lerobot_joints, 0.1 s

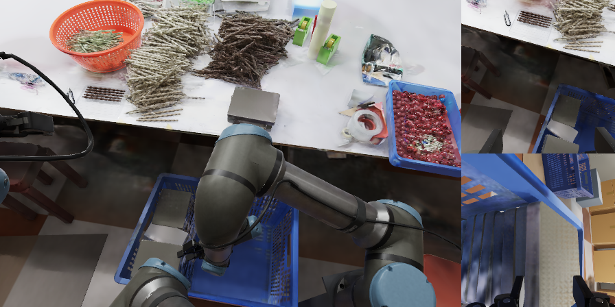R joints -29 -158 -109 -125 -119 83, 270 181 -280, -9 89 -45, 14 46 88, 50. L joints -46 -53 -110 -84 72 40, 377 365 423, 50 1 -87, 0 -100 -2, 88. Camera 11 48 844, 52 -10 -85, -18 -98 0
{"right_j1.pos": -29.0, "right_j2.pos": -158.3, "right_j3.pos": -109.2, "right_j4.pos": -124.6, "right_j5.pos": -119.2, "right_j6.pos": 83.2, "right_grip.pos": 57, "left_j1.pos": -46.1, "left_j2.pos": -53.4, "left_j3.pos": -109.7, "left_j4.pos": -84.3, "left_j5.pos": 71.7, "left_j6.pos": 40.3, "left_grip.pos": 100}

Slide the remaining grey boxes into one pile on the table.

{"right_j1.pos": -29.6, "right_j2.pos": -157.2, "right_j3.pos": -111.8, "right_j4.pos": -119.8, "right_j5.pos": -120.0, "right_j6.pos": 83.6, "right_grip.pos": 67, "left_j1.pos": -46.1, "left_j2.pos": -53.4, "left_j3.pos": -109.7, "left_j4.pos": -84.3, "left_j5.pos": 71.7, "left_j6.pos": 40.3, "left_grip.pos": 100}
